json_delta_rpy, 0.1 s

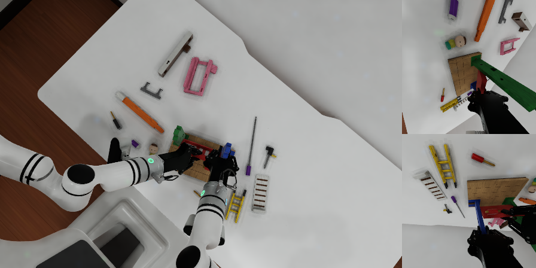R 394 -31 126, 64 30 -71, -39 92 4, 20. L 338 18 98, 61 -35 -71, 79 34 50, 14. Camera 319 -14 843, 9 9 -99, 68 -73 0

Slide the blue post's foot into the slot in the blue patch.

{"right": {"grip": 0.44}, "left": {"grip": 0.00}}
